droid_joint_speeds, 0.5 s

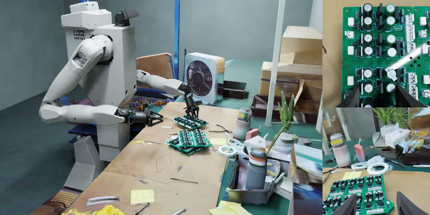R joints 38 -17 2 130 -21 -6 8, 399 -176 230, 93 35 -8, 34 -93 -17, 43. L joints -14 41 -4 -106 14 51 30, 479 326 55, 43 -30 -85, -53 -85 2, 38. Camera 949 -1727 898, -31 89 -34, 94 33 0

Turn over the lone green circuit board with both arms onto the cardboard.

[0.00, 0.00, 0.00, 0.00, -0.01, 0.02, 0.01, 0.51, 0.02, 0.02, -0.07, 0.08, 0.03, -0.05, -0.05, 0.70]
